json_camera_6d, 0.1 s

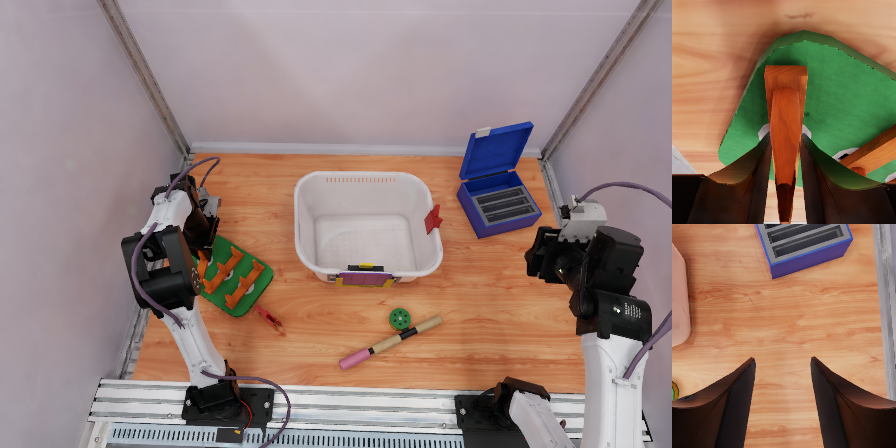R 413 63 781, 6 -41 91, 100 5 -4, 44. L -356 84 1052, 0 46 89, 100 8 -4, 21. Camera 970, -1 -51 -86
{"right": {"position": [0.413, 0.063, 0.781], "rotation": [0.029, -0.913, -0.408, 0.998, 0.052, -0.044], "gripper": 0.044}, "left": {"position": [-0.356, 0.084, 1.052], "rotation": [0.094, -0.885, 0.456, 0.996, 0.082, -0.044], "gripper": 0.021}}

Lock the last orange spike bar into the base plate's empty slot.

{"right": {"position": [0.413, 0.063, 0.781], "rotation": [0.029, -0.913, -0.408, 0.998, 0.052, -0.044], "gripper": 0.043}, "left": {"position": [-0.354, 0.096, 1.058], "rotation": [0.365, -0.815, 0.450, 0.931, 0.313, -0.188], "gripper": 0.000}}
